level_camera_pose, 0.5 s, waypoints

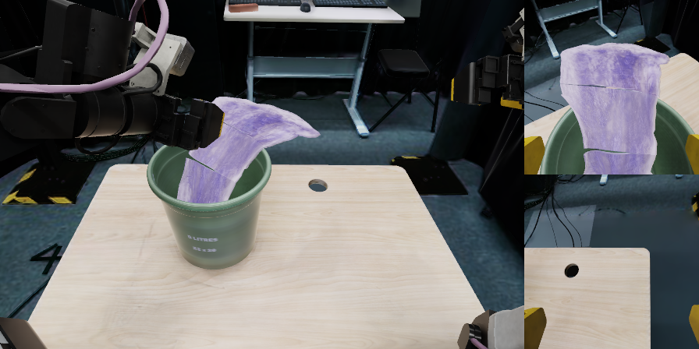R 370 242 510, -20 64 74, 98 16 13, 94. L -107 249 451, 43 43 79, 88 0 -48, 93. Camera 563, 2 63 77, 100 -2 0
R593561377480564574598516513094 L473562363543543579588500452093

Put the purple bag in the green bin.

L473562363544542579587500451094
